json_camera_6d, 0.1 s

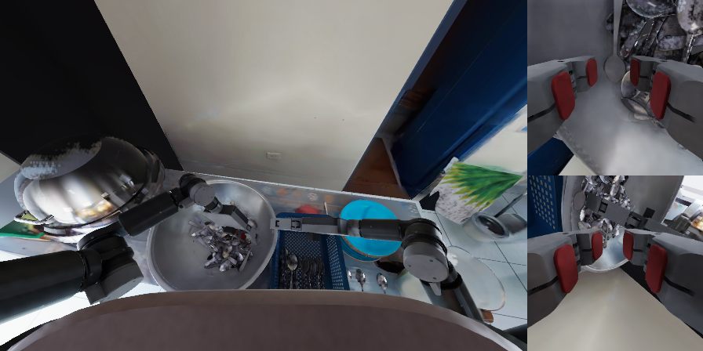R 49 184 674, -72 15 67, -68 -30 -67, 35. L -62 291 822, 41 65 65, -85 0 53, 53. Base. Head 0 50. Camera 892, 0 -63 -77
{"right": {"position": [0.049, 0.184, 0.674], "rotation": [-0.104, 0.942, -0.319, -0.683, -0.301, -0.666], "gripper": 0.035}, "left": {"position": [-0.062, 0.291, 0.822], "rotation": [-0.344, 0.764, -0.546, -0.847, -0.001, 0.532], "gripper": 0.053}, "base": [0.000, 0.000, 0.000], "head": [0.000, 0.878]}

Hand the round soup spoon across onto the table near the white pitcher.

{"right": {"position": [0.049, 0.184, 0.674], "rotation": [-0.104, 0.942, -0.318, -0.684, -0.300, -0.665], "gripper": 0.029}, "left": {"position": [-0.062, 0.291, 0.822], "rotation": [-0.346, 0.763, -0.546, -0.846, -0.002, 0.533], "gripper": 0.058}, "base": [0.000, 0.000, 0.000], "head": [0.000, 0.878]}
